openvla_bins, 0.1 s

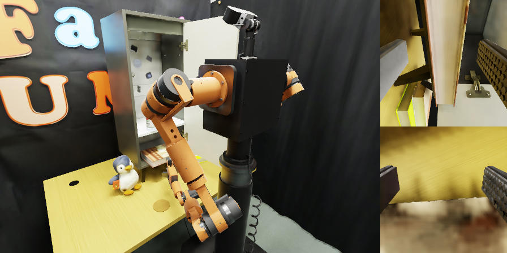R -32 171 1478, -50 82 28, -26 -45 85, 70. L -134 224 1115, -29 -32 90, 0 -94 -34, 61. Camera 739, 0 -94 -34

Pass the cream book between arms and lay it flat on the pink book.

137 128 126 127 120 125 254 128 128 128 128 128 128 219
